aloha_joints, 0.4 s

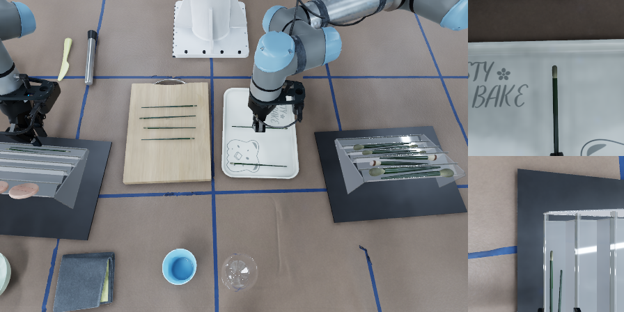R joints 42 -94 107 -60 104 -24, 451 -467 67, 26 -3 -97, 96 -11 26, 32. L joints -29 -126 -93 -93 -110 205, 411 122 41, 0 0 -100, 100 -7 0, 3. Camera 847 -13 808, -40 8 -91, 6 100 6
[-0.510, -2.204, -1.628, -1.617, -1.912, 3.584, 0.04, 0.730, -1.633, 1.876, -1.054, 1.816, -0.410, 0.36]

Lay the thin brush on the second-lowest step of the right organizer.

[-0.511, -2.206, -1.629, -1.616, -1.912, 3.584, 0.00, 0.746, -1.537, 1.851, -1.106, 1.921, -0.248, 0.36]
